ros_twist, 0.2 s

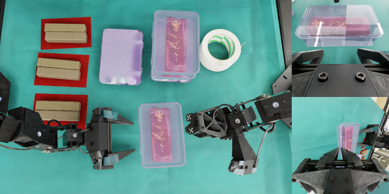R -89 -123 53, -15 57 -81, -2 81 58, 6. L -104 34 21, 5 -87 -49, -100 -5 -1, 64. Camera -134 10 680, 21 -3 -98, 0 -100 3

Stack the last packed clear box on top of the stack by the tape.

right_twist: {linear: {x: -0.004, y: 0.028, z: -0.048}, angular: {x: -0.02, y: -0.01, z: 0.00}}
right_gripper: {position: 0.000}
left_twist: {linear: {x: 0.000, y: -0.007, z: -0.007}, angular: {x: -0.01, y: 0.02, z: 0.02}}
left_gripper: {position: 0.065}
